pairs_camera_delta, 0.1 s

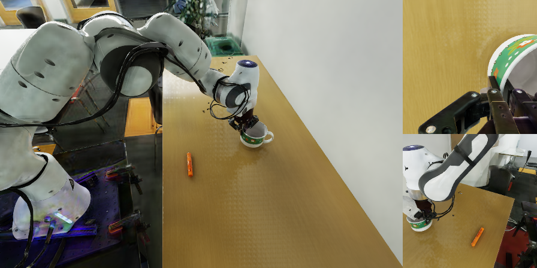R 189 -10 960, 9 67 74, 99 -13 -1, 7. Camera 761, 1 -70 -72

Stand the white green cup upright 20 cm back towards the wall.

position x=-1 y=+5 z=+5 rotation rx=-1.4 ry=-0.4 rz=+0.3 grip=+34
